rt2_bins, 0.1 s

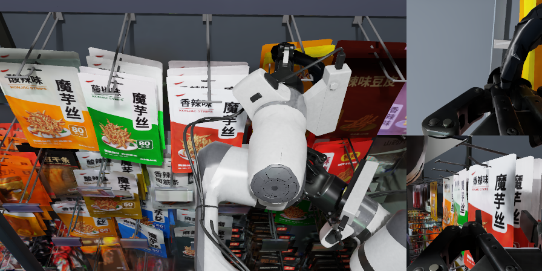R 372 -177 698, 55 79 25, 82 -57 0, 50. L 516 -192 854, 98 -20 -5, -6 -6 -100, 10. Camera -119 -14 1326, 65 -2 -76, -1 -100 2

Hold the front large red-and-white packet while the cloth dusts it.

0 128 128 128 128 128 128 108 128 128 133 141 121 128 255
